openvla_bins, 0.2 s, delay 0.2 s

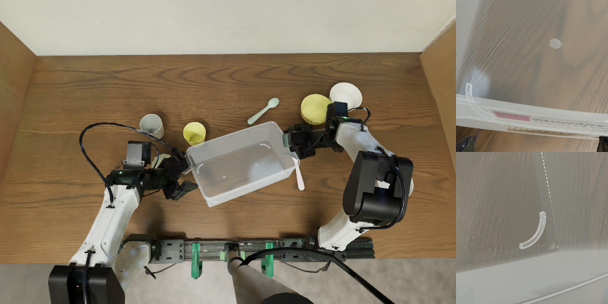R 191 -31 883, -72 8 69, -13 -99 -2, 63. L -114 79 800, 69 4 73, 46 75 -47, 62. Camera 910, 0 -32 -95

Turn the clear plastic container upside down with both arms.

127 131 118 110 125 128 174 126 115 115 109 148 117 168
